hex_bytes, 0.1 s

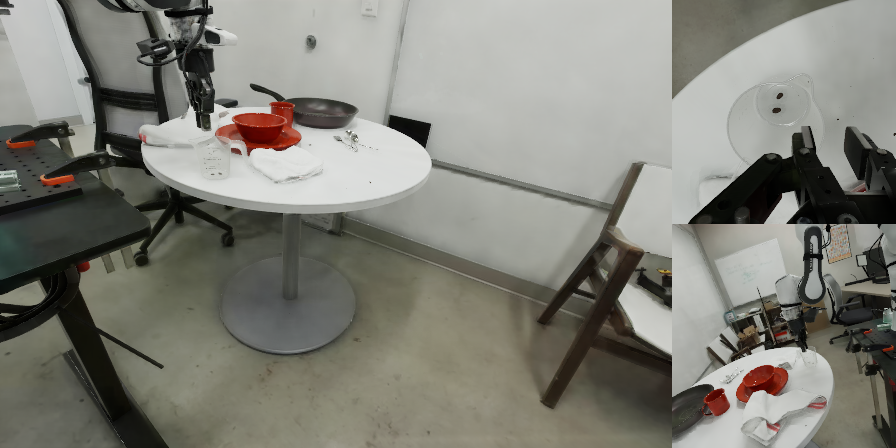R -291 236 791, 3 100 -5, -60 6 80, 29. Camera 350, 5 52 85, 100 -10 0

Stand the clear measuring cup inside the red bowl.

7FE7FE82A800800800ACC
